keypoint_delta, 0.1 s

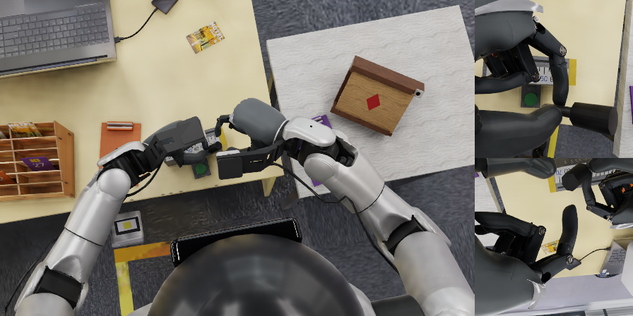R -25 1031 204, -58 79 -18, -57 -24 78, 30, tips 47 111 106, 42 141 122, 16 103 60, 2 115 66, -20 114 63. L -66 1083 193, 76 52 -39, -23 -35 -91, 5, tips 58 -130 92, 44 -139 106, 21 -111 51, 1 -118 56, -19 -119 55. Camera 1260, 0 99 16, 100 0 0

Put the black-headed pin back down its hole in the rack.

R492515497502501495497499502t500500500i500500500r500500500 L500500500501502505499498496t500500500i500501500
